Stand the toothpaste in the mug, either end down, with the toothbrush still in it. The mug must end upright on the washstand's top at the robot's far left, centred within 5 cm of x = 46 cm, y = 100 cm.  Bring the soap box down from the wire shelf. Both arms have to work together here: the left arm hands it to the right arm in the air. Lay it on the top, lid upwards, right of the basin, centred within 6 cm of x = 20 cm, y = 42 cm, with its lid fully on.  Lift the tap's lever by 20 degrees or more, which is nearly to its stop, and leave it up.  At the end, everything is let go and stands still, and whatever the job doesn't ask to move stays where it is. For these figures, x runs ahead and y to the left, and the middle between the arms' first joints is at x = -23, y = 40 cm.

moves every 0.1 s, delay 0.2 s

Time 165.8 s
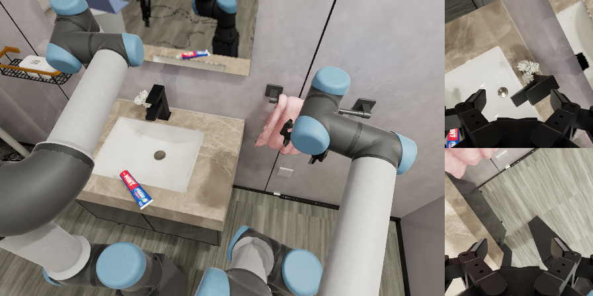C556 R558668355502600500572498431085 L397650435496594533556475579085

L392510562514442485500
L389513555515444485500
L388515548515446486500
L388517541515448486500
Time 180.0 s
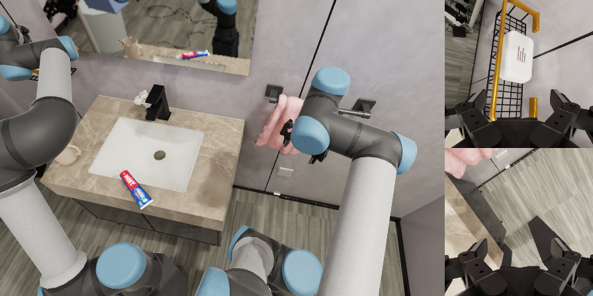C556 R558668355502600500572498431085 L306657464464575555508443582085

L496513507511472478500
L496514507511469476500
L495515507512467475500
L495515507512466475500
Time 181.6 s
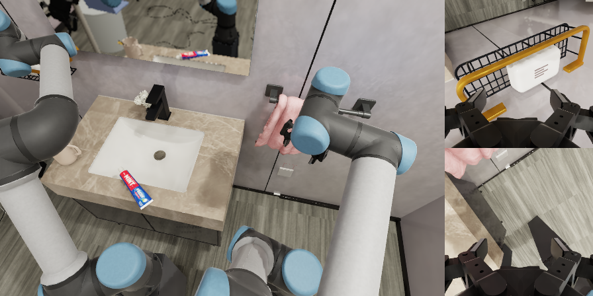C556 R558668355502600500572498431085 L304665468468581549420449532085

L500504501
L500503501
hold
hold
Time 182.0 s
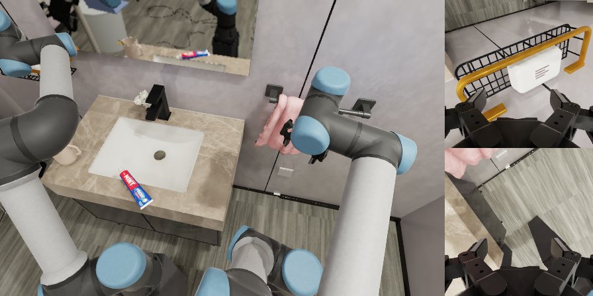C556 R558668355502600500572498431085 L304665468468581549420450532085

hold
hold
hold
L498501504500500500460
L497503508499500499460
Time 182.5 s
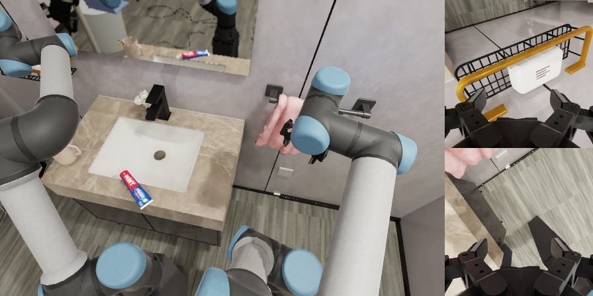C556 R558668355502600500572498431085 L304666468468582549420450533085

L495505512499500499460
L494507514
L493508516498499499460
L493508516498499499460
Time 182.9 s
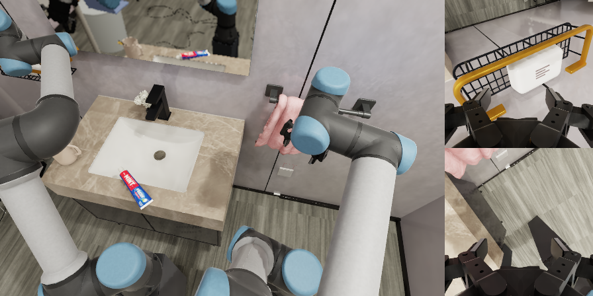C556 R558668355502600500572498431085 L303667471469582548420450533058

L493509517498499498460
L493509517498500498460
L494509517498500498463
L494509517498500498477
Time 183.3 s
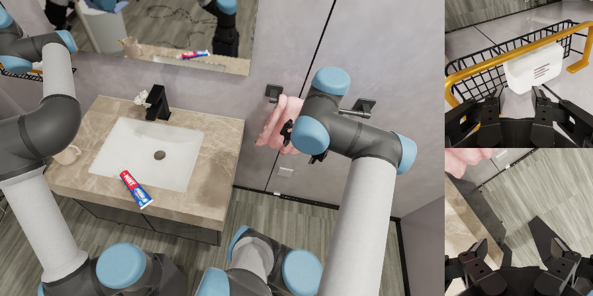C556 R558668355502600500572498431085 L301669475470583546419452534016

L494509517498500498492
L493509517497500498500
L493509517497500498500
L493509517
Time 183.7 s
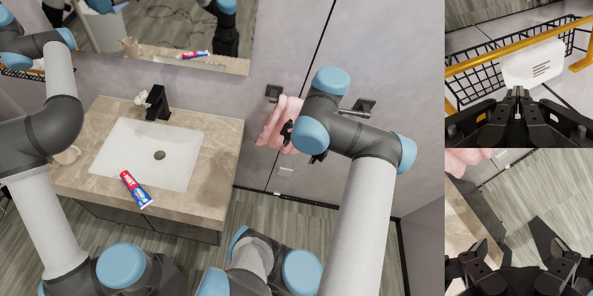C556 R558668355502600500572498431085 L300671479471585545418454535001

L494510515
L495511513
L496514510
L498516507
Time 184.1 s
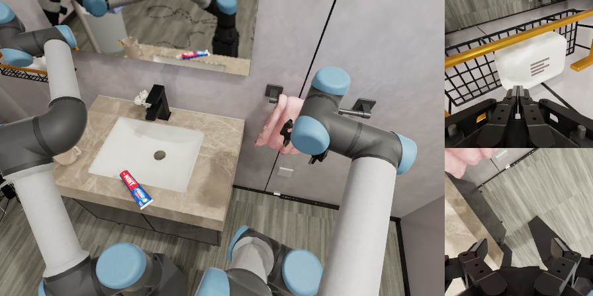C556 R558668355502600500572498431085 L298673483472585544418455535001

L499518504
L500518502
L500515501
L500514501
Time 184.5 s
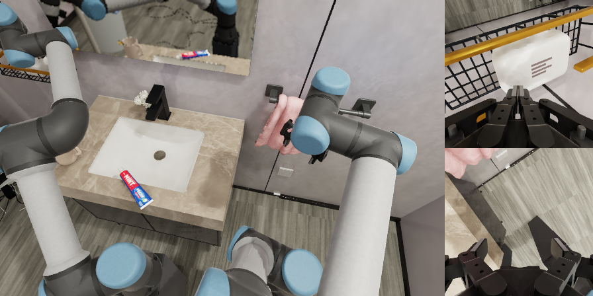C556 R558668355502600500572498431085 L298677484472586543418455536001

L500511501
L503509498
L506509496
L506511496
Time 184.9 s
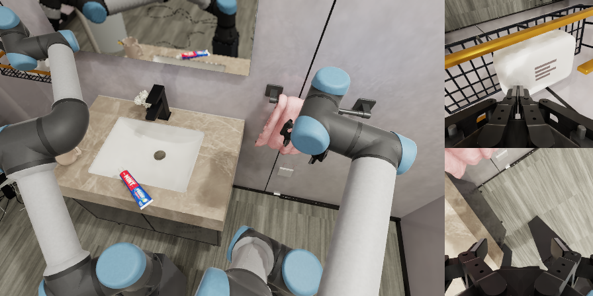C556 R558668355502600500572498431085 L297678485472585544418454535001

L506512496
L506512497497499498499
L507512497496499498499
L509512497496500498499
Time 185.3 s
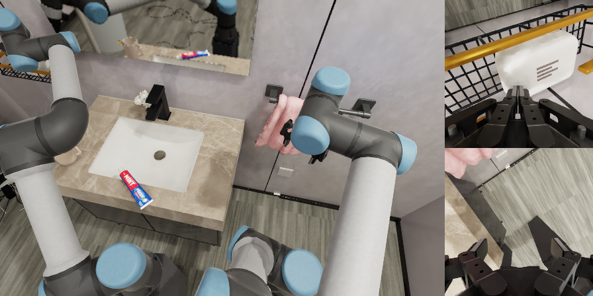C556 R558668355502600500572498431085 L298678484472585545418454535001

L510511497496500498499
L509511498497500498499
L509511498497500498499
L509510498496500498499
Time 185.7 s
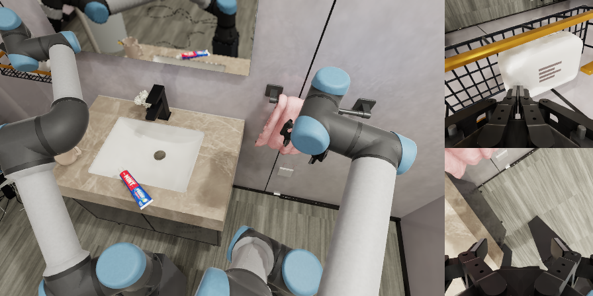C556 R558668355502600500572498431085 L299679483472586543418455535002

L509510498496500498499
L508510498496500498499
L508510498497500498499
L508510498497500498499
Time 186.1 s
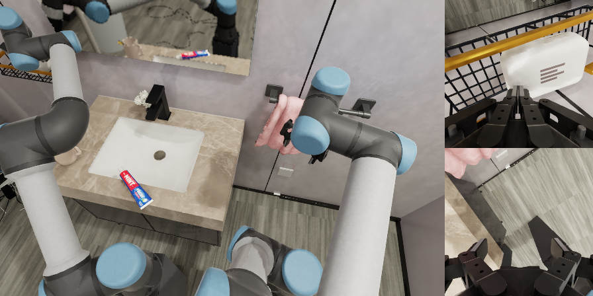C556 R558668355502600500572498431085 L301679483473586542417456536002

L508510499
L508509498
L508509498
L508509498
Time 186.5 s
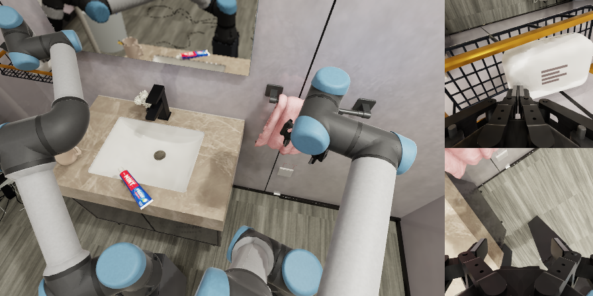C556 R558668355502600500572498431085 L302679483473587542417457536002

L508509498
L507508499
L507508499
L507508499
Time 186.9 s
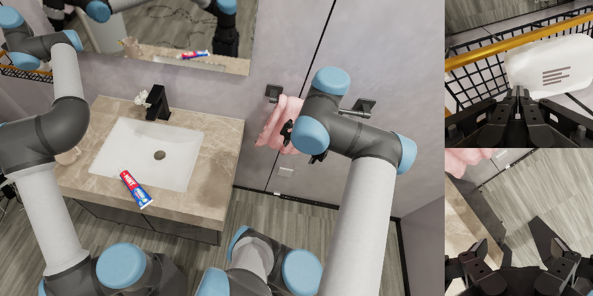C556 R558668355502600500572498431085 L303679483473587541417458536002

L507508499497500499499
L507507499497500498499
L506507499497500498499
L505507499
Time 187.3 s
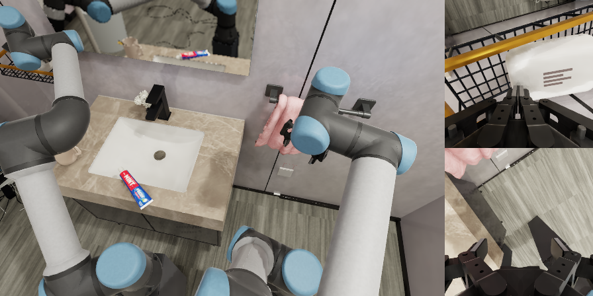C556 R558668355502600500572498431085 L304679482474587541417458537002

L504507499
L503506500
L503506500
L503506500
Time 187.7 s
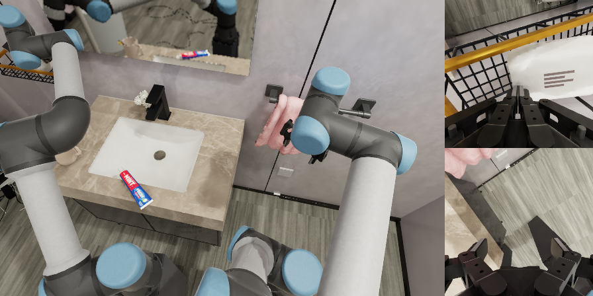C556 R558668355502600500572498431085 L304679482474588540417459537002

L502506500
L502506500
L502506500
L502506500
L502506500
L503505500
L506507500
L509508499498500499499
L512511498497500498499
L515514498496500498499
L514518498495500497499
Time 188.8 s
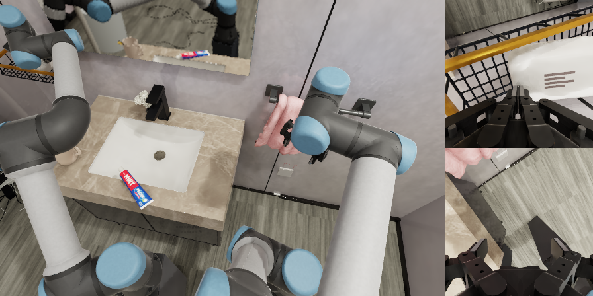C556 R558668355502600500572498431085 L305680482475588539416460537002

L513522498495500497499
L507525499495500497499
L502525500495500497499
L497523501496500498499
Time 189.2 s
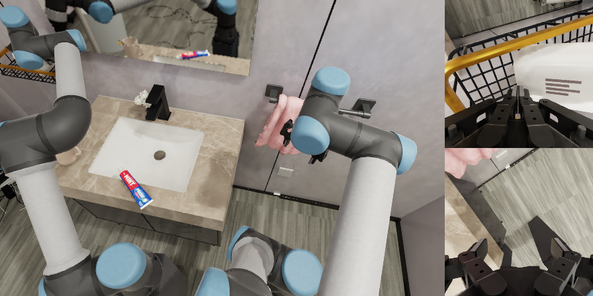C556 R558668355502600500572498431085 L308683481476590537416462538002

L493520502497500498499
L491515502
L490511502
L492507502
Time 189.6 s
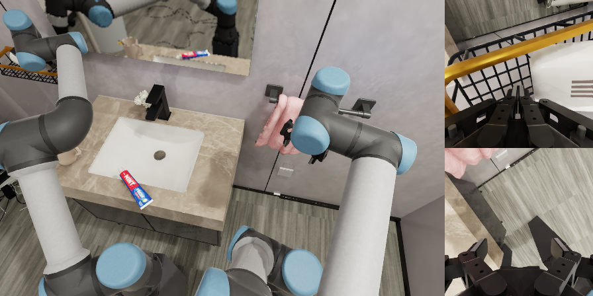C556 R558668355502600500572498431085 L307688482478592534415465540002

L494505501
L498495500501500501499
L501487499
L504465497504500503499
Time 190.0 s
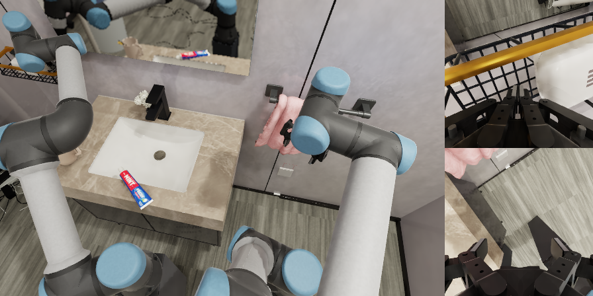C556 R558668355502600500572498431085 L305689482478592533415465540002

L507444494507500504499
L508430480512500508499
L507423466517500511499
L500423451520500514540
